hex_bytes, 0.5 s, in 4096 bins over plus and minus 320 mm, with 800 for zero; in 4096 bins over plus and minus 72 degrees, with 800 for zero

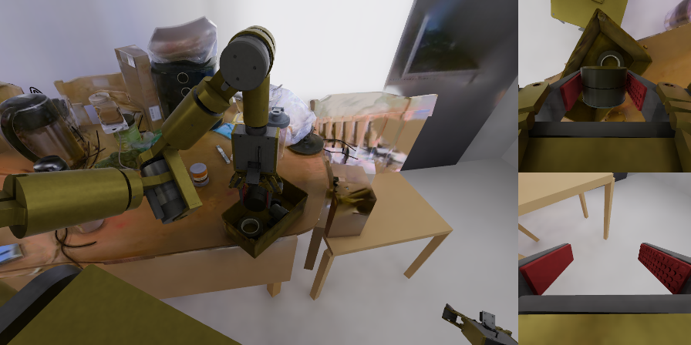R 621 813 271, 33 69 64, 91 -4 -42, 83. L -7 458 410, -1 100 -2, -99 0 15, 56. Base. Head 24 42. Camera 578, 0 67 75, 100 0 0

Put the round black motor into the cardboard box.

80080080080080080000082A82688E808801810773800800800800800
